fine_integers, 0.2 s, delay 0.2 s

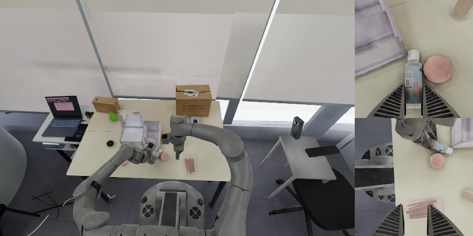R 501 -49 205, 0 0 -100, 100 -4 0, 44. L 568 119 22, 41 -19 -89, -42 -91 -1, 29. Camera -78 -66 1264, 64 2 -77, 3 -100 0
50057,-4881,20513,22681,21716,43,4353,56767,11914,2182,28947,-6477,6992,2947

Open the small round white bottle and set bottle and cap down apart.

50031,-4871,20505,22686,21715,44,4343,56494,11860,2889,28471,-6394,8137,1892
